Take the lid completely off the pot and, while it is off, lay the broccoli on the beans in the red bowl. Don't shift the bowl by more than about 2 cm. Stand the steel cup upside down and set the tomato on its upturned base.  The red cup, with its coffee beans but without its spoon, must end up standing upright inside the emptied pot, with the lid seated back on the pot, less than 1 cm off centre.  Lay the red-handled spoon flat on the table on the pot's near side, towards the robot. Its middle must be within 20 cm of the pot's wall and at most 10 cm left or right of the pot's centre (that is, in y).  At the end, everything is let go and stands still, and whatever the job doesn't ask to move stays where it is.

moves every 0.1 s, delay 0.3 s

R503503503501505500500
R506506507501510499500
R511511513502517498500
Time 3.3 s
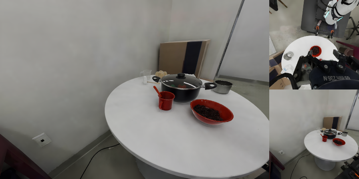C529 R609502312498598482418488444088e623420205

R515516517503522498500
R518518520504526498500
R518519521504528498500
R518519521504528498495
R517519521504528498495
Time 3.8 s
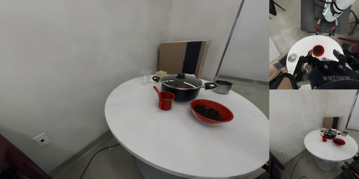C529 R612505316497599485409491460088e622419207

R517519521504529498495
R517519521504529498500
R517518521504529498500
R516518521504529498500
R516518521504529498500
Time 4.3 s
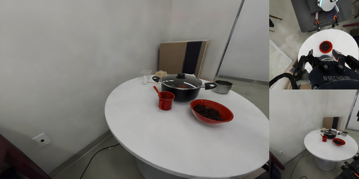C529 R619512323497600491400496493081e619417212

R516519521504528498500
R516519521504528498500
R516519521504528498500
R518521523501527503495
R520523526498526508495
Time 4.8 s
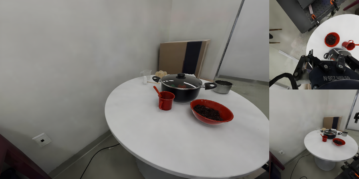C529 R626519330498600497404499527081e617416218

R523525530496525512495
R528525535495524514500
R530526538494524514500
R530527539494523514500
R530527538493521514500
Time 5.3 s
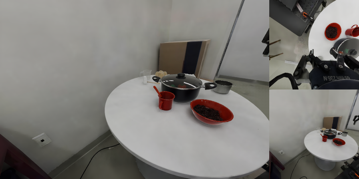C529 R632527337487599498418491556075e616415231

R529526537493520515500
R529525536493520515495
R529525536493520516495
R529525536493520516500
R529525536494520516500
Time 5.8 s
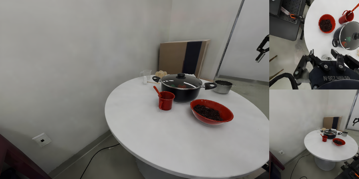C529 R642537348468595499441481579073e618419253

R529525537494520516500
R529525537494520516500
R529525537493520516500
R529525537493521516500
R528524537493521516495
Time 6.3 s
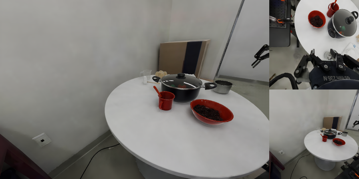C529 R651546359450587504469478593069e623428272

R527524538493521516495
R526524538493521517495
R526524538493522517500
R525523537493522517500
R524522535494521517500
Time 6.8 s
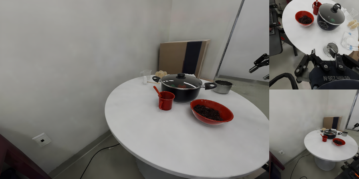C529 R661556370437576514500481598064e632442286

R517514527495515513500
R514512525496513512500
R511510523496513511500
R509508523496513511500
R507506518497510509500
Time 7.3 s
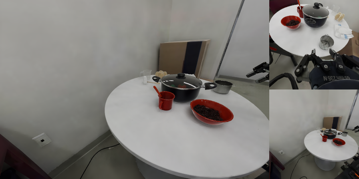C529 R669565379430566526526490596063e641456292

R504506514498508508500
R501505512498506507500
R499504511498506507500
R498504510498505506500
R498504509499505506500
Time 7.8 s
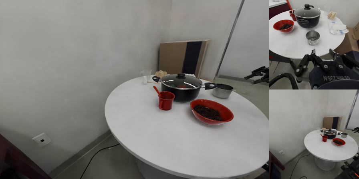C529 R672569383428561533538495592063e645462294

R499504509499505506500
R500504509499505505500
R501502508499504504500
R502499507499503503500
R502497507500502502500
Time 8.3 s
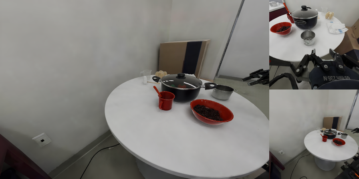C529 R671572385427559535543498590063e646465295

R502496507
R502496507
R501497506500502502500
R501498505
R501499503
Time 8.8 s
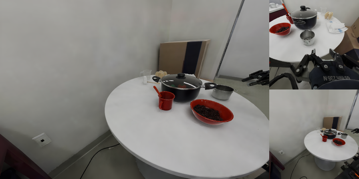C529 R671572385427558536544499590063e647466295

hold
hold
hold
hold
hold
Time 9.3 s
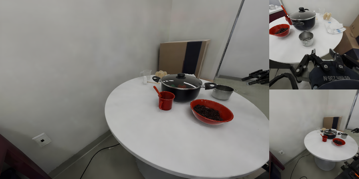C529 R671572387427557537545500589063e647466295

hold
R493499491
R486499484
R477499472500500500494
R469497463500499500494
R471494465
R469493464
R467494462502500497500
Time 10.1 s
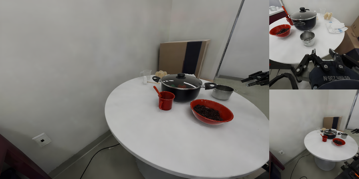C529 R668574383425556536545502589057e646464294

R467498468502500496500
R468501475501500496500
R472504485501501496500
R475507492501501496500
R478508496502501496500
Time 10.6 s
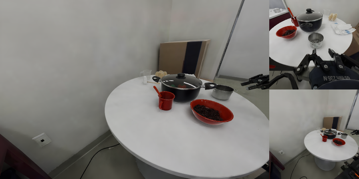C529 R658574374424555535544503590057e643457293

R481508497502500496500
R484507498502500496500
R486506498501500496500
R489506497501500496500
R490506496501500496500
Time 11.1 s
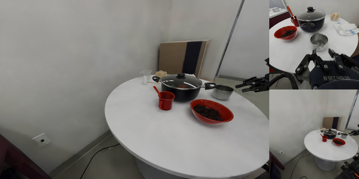C529 R651577375424555536544503590057e640455293

R493505495501500497500
R495504494501500497500
R497503494501500496500
R498503494502500496500
R498503494502500496500
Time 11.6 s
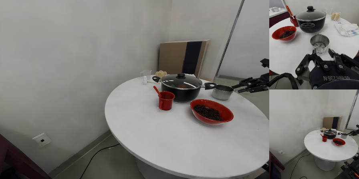C529 R648578376425555536544503590057e639455294

R497503494501500497500
R497501494501500497460
R497498496501500498460
R499496497501500499460
R500495498500500499460
R501496499500500500464
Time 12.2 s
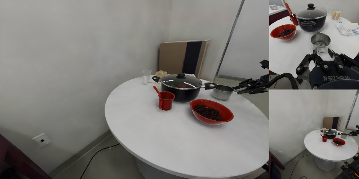C529 R648580375426557536544501590044e638455294

R501497499500500500464
R501499500500500500465
hold
hold
hold
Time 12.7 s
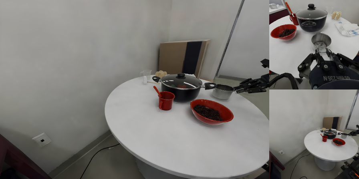C529 R648579374427557537545500589036e637453293

hold
R500492500
R501484501
R507469503
R513456504
R515451502
R516451501498499502490
R510466500497499502490
R505481499497499502490
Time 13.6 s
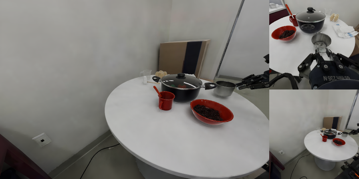C529 R651570376428557539545497589036e637450291

R501494499497499502490
R500500498497499502490
R499501497496498502490
R499501497496498502490
R501501499497499502490
